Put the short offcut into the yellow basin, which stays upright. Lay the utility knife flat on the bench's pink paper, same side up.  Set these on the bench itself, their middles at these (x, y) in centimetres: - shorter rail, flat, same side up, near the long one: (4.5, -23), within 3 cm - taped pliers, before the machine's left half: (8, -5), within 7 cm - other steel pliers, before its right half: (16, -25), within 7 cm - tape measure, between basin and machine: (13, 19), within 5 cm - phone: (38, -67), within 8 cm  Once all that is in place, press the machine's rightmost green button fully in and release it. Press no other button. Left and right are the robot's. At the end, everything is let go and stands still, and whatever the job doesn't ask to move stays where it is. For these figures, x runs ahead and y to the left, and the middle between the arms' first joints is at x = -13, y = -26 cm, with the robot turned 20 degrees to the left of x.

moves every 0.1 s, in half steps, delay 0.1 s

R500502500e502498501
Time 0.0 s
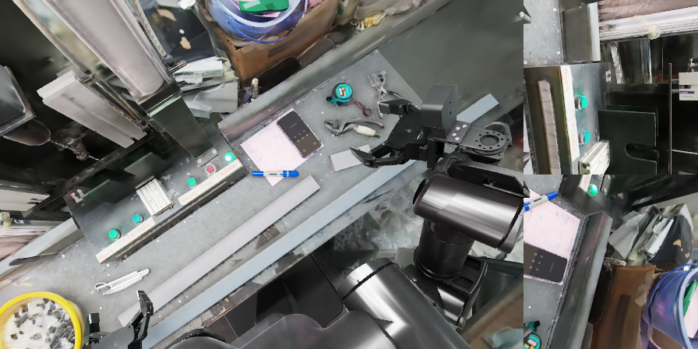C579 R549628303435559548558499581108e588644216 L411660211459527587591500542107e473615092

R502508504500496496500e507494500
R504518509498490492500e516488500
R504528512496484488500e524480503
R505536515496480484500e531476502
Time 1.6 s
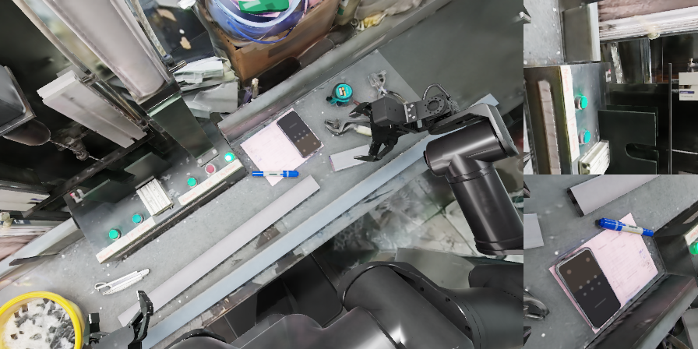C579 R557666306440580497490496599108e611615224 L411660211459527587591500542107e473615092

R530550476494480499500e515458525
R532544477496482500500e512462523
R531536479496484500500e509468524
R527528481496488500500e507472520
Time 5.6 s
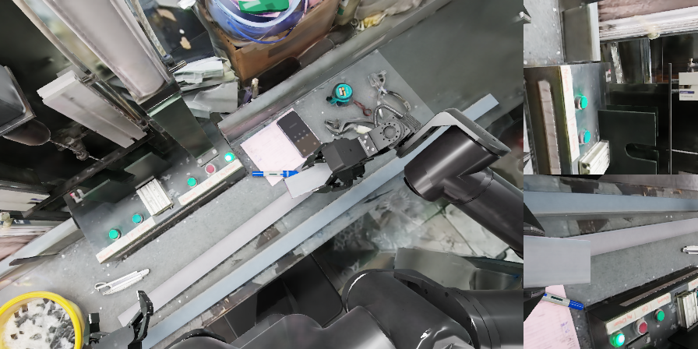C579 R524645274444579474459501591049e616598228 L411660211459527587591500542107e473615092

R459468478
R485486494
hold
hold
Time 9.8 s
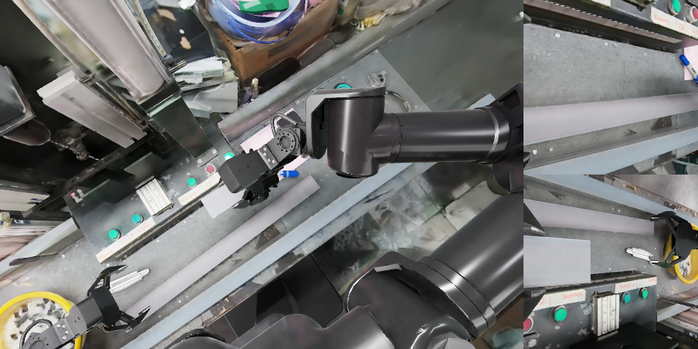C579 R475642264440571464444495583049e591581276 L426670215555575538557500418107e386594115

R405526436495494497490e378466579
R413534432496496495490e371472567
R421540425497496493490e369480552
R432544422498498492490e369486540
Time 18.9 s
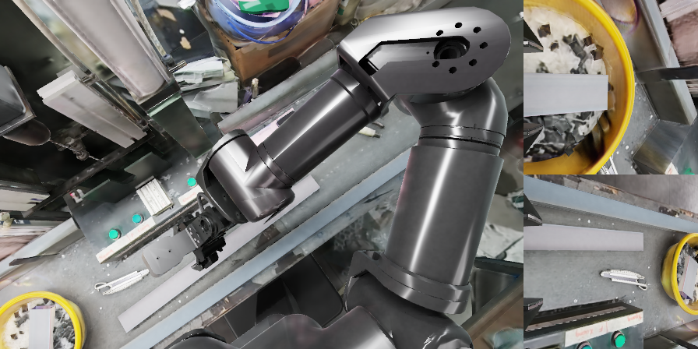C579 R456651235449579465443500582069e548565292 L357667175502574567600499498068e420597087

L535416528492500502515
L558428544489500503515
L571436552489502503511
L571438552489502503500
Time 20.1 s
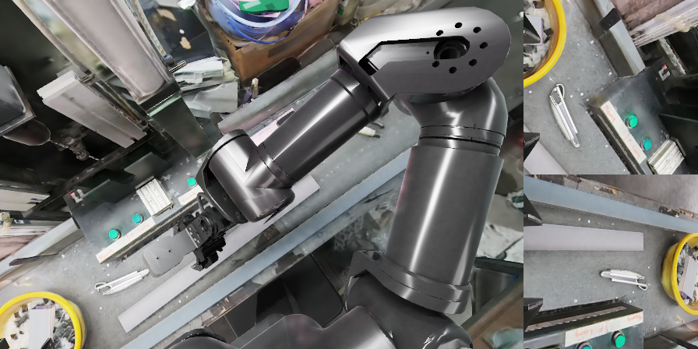C579 R456651235449579465443500582069e548565292 L385638195500584554600500500083e407594094

hold
hold
hold
R505512503e502506501
R518544506e509526505
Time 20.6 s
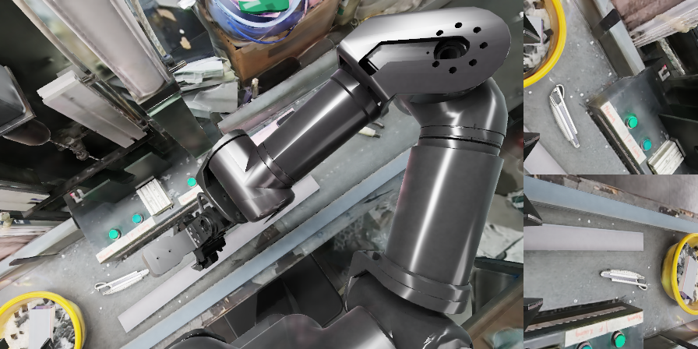C579 R456653236449579466443499582069e549568293 L385638195500585553600500500083e407593094

R537582504500500500500e515550509
R558610493e520568510
R572614478498498496500e522570506
R571596468496496495500e521562503
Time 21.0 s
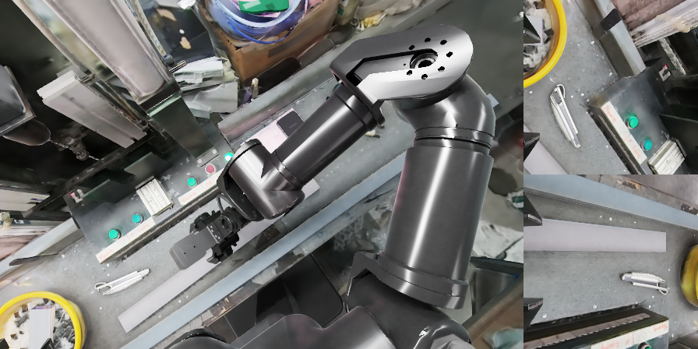C579 R465670236449579466442497581069e551575294 L385638195500585553600500500083e407593094

R551560470495498497500e516540500
R525526482e507518500
R507506492
hold
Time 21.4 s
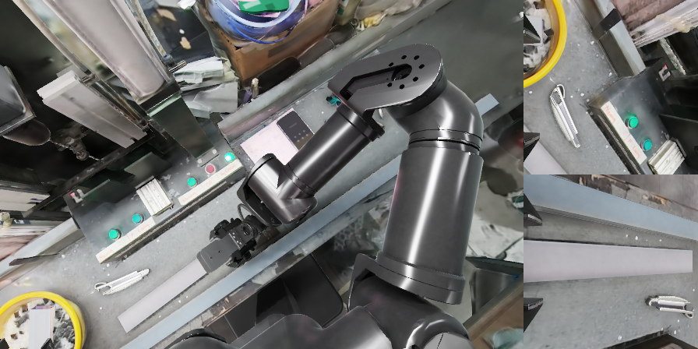C579 R471678233450579464441499581069e553581294 L385638195500585553600500500083e407593094

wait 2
R499512497
R499524497
R498532499
R498532499
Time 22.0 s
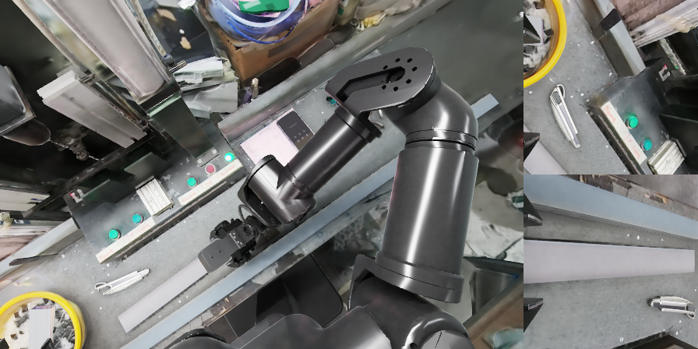C579 R471681232450579464441499581069e552583294 L385638195500585553600500500083e407593094

R499532497
R499528497
R501518498
R500512500
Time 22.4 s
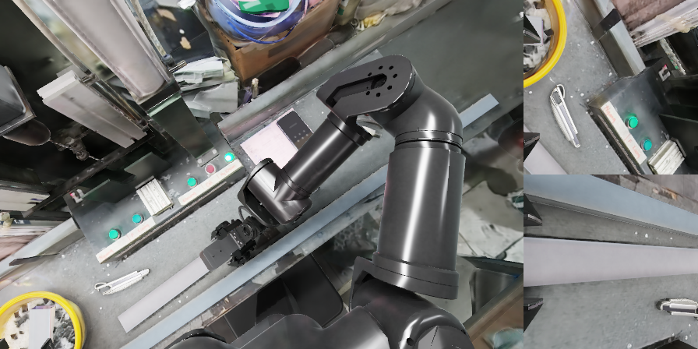C579 R471686232450579464441500581069e550586294 L385638195500585553600500500083e407593094

R500506500500500500460
R500502500500500500460
R498500499500500500470
R498500499500500500480
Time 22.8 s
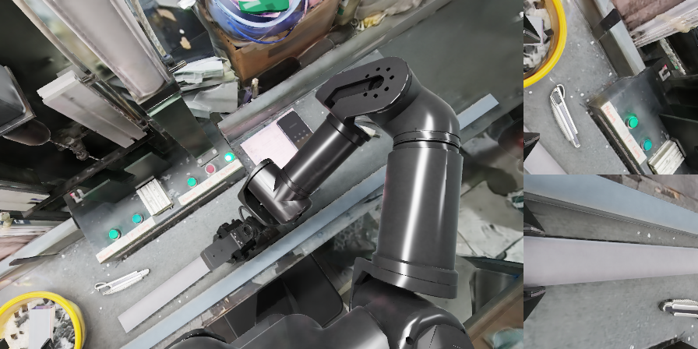C579 R471686232450579464441500581049e550587294 L385638195500585553600500500083e407593094

R500502500500500500480
R500502500500500500480
R503486499
R507472500
R516478500500506500490
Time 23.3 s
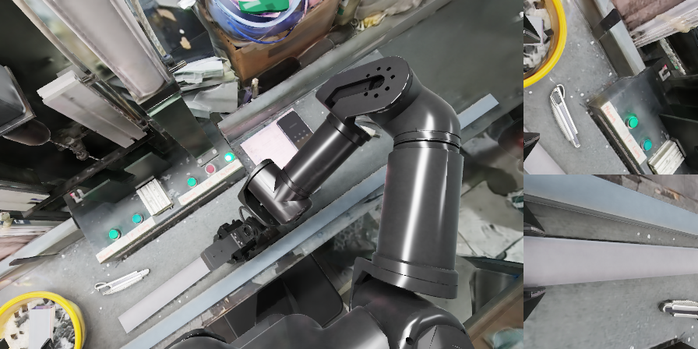C579 R472684232450579464442500581050e552586294 L385638195500585553600500500083e407593094

R523492500500510500490
R520500498500508500490
R509506496
R504516498
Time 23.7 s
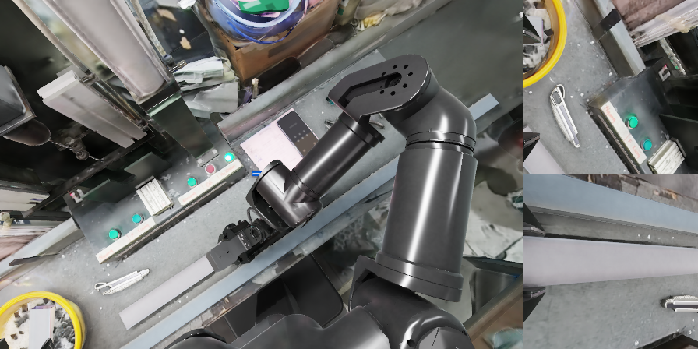C579 R475684232449579467445499584050e555586294 L385638195500585553600500500083e407593094

R504516498
R503510499
R501502498500500500514
R500500500500502500510
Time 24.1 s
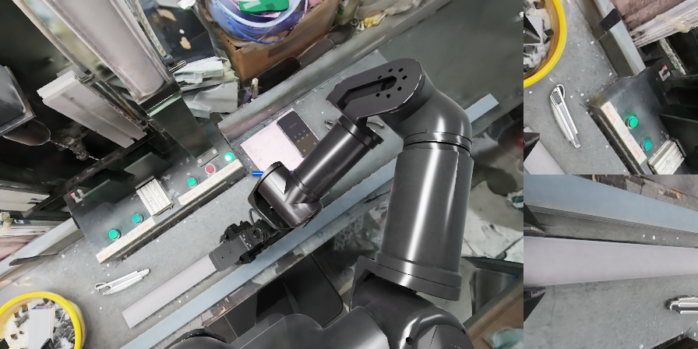C579 R475686232449579467445500584050e555587294 L385638195500585553600500500083e407593094

R500500500500500500508
hold
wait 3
R500484500
R500468500
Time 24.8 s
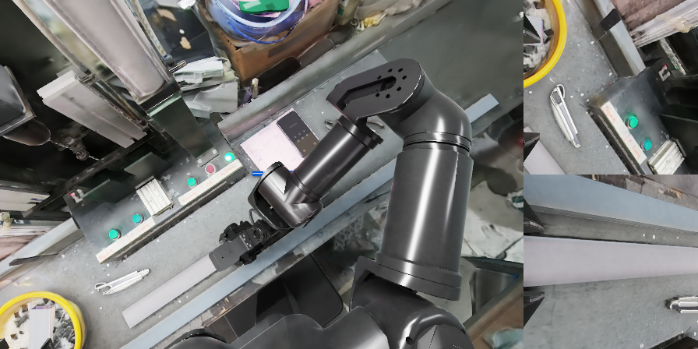C579 R475686231449579466445500584058e555586294 L385638195500585553600500500083e407593094

R485444498499502502500
R468430495498504503500
R441432490499506506496
R425440485500506507500
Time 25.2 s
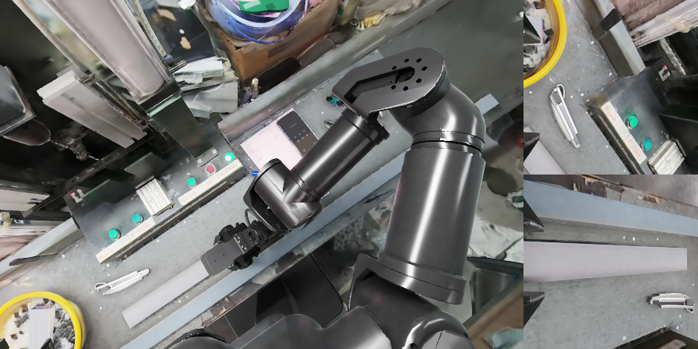C579 R470674230447578466448502585057e553582294 L385638195500585553600500500083e407593094

R430450481501504505500
R438458486501504505500
R464476495
R486492501
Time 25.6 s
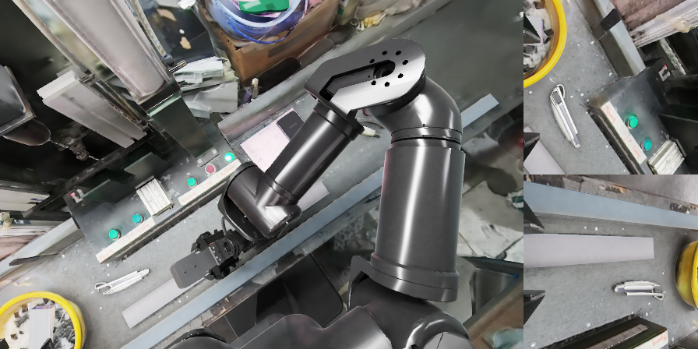C579 R459666226444576468450500587055e544579295 L385638195500585553600500500083e407593094

R496498502
R496500502
R498500503
R498500503
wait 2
R488506504e490506501
R456520507504500500500e462526501
R416536501508498502500e426554495
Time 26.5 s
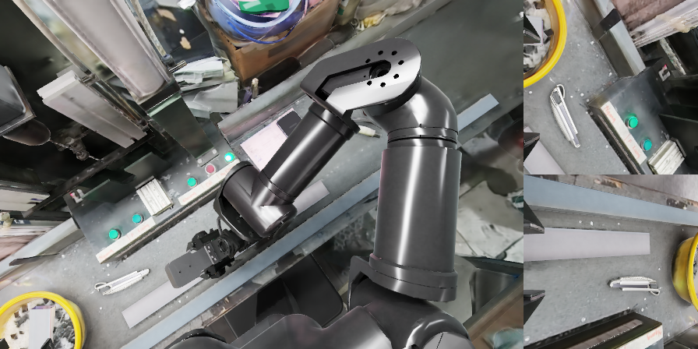C579 R455668228443577470451498587055e538582294 L385638195500585553600500500083e407593094

R378544485508500507500e399584486
R348542465503504511500e386606469
R338532440494508510500e385618450
R341518426488512509500e397620434
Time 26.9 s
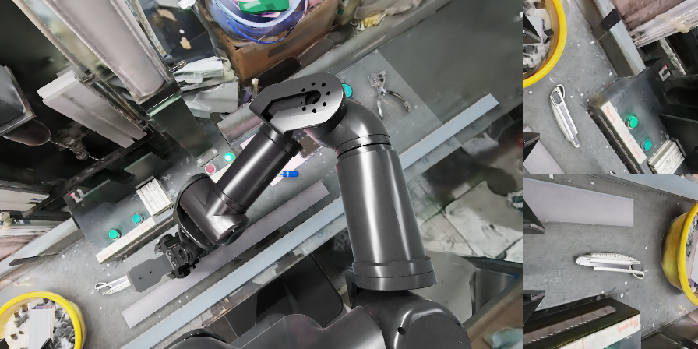C579 R426675223438574474453492588055e520598289 L385638195500585553600500500083e407593094

R363506425483516506500e416608426
R397500434482516503500e438584433
R440500457488512500500e463552452
R477502479494504499500e486524477
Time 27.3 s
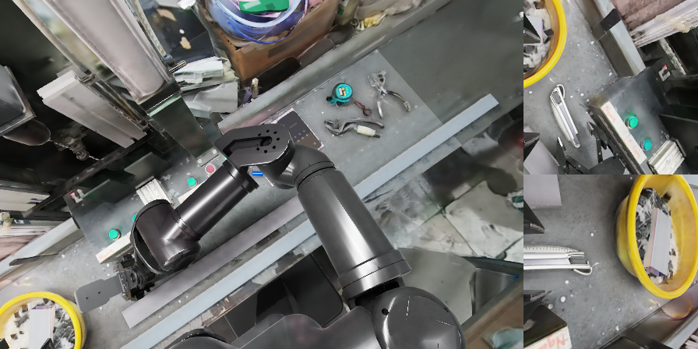C579 R405676212433570474462499593055e507614278 L385638195500585553600500500083e407593094

R495502492
hold
hold
hold
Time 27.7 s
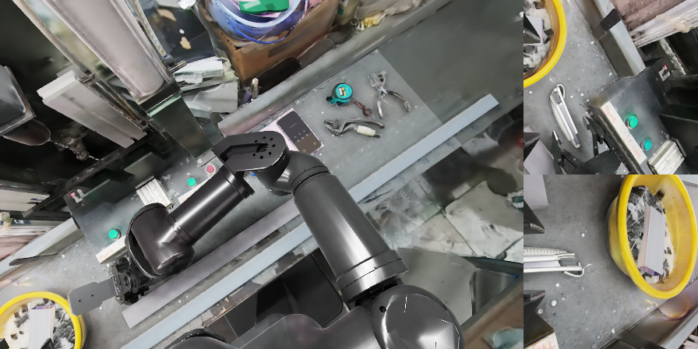C579 R404676211433570473463500593055e505616276 L385638195500585553600500500083e407593094

hold
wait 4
R500512500
R500524500
R503532499
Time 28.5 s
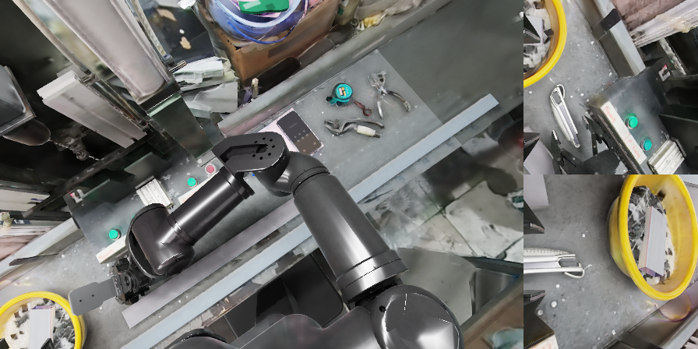C579 R404679211433570473462500593055e506617276 L385638195500585553600500500083e407593094

R503532499
R503532499
R501532498
R501522498
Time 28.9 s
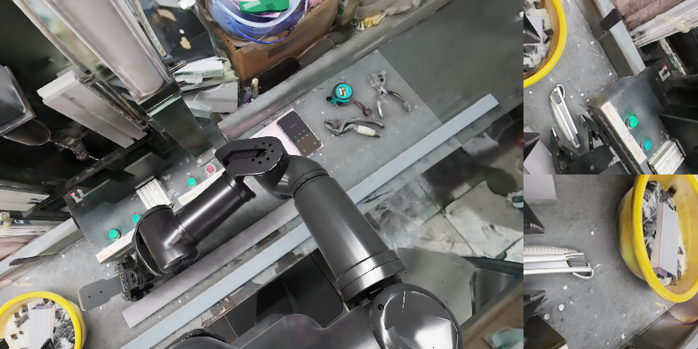C579 R404685211434570473462500593055e506620274 L385638195500585553600500500083e407593094

R501512498e507518492
R501506498e509518493
R501504498500500500460
R501502503500500500460
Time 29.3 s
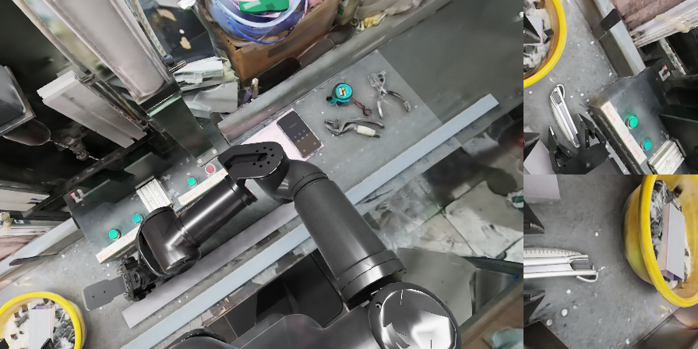C579 R404686210434570473462500592044e507622273 L385638195500585553600500500083e407593094

R500502504500502500465
R500502504500502500481
R501502503500500500481
R501502503500500500481
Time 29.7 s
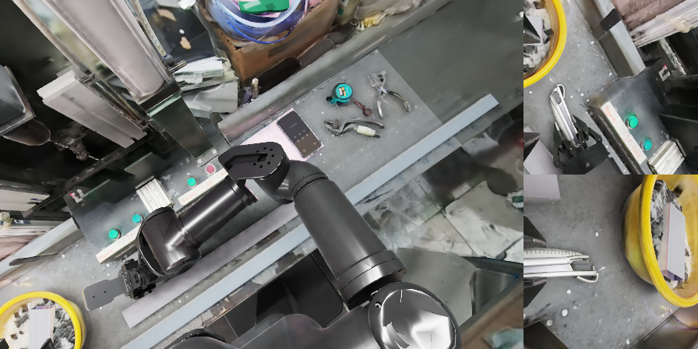C579 R404686211433570473462500592029e507622273 L385638195500585553600500500083e407593094

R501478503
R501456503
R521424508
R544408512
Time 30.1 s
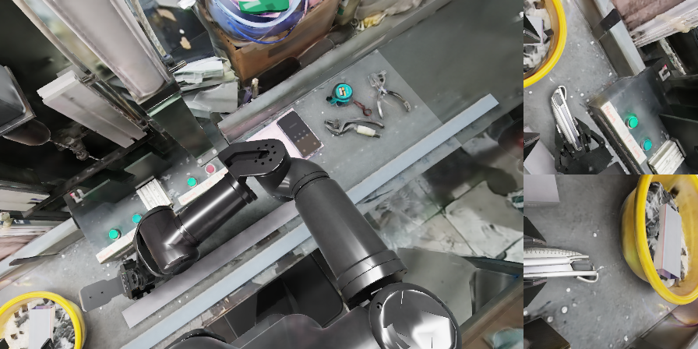C579 R406679211434570473463501593029e510619276 L385638195500585553600500500083e407593094

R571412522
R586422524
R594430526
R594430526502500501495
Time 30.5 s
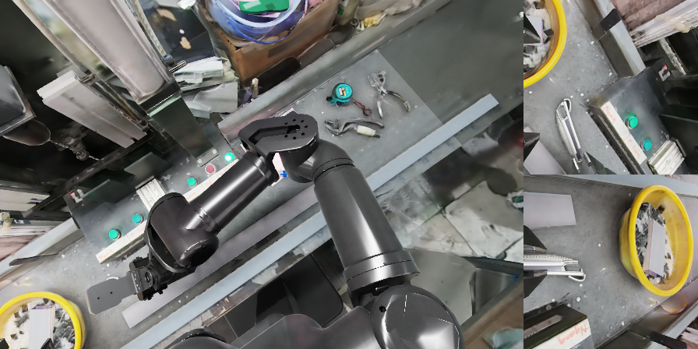C579 R423664216434570473463501593010e522613285 L385638195500585553600500500083e407593094

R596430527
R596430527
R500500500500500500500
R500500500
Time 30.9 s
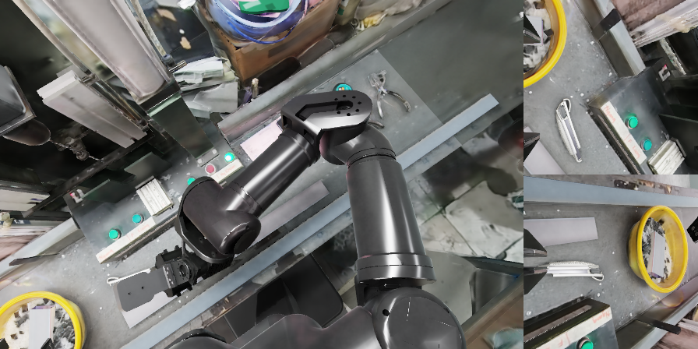C579 R435655220434570474463500593009e535607290 L385638195500585553600500500083e407593094

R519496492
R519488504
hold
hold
